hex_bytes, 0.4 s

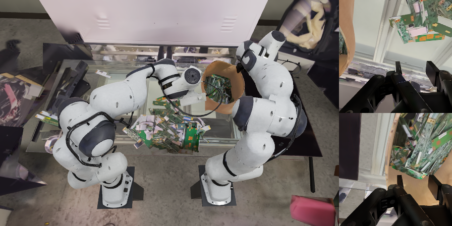R 467 874 759, -9 97 24, -98 -4 -20, 44. L 96 875 618, -1 90 44, -97 11 -24, 43. Camera 1168, 1 89 46, 100 -1 0

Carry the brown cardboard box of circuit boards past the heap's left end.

6BE6CF9727C788A7B67FF8AD47A99D81C80277C80E
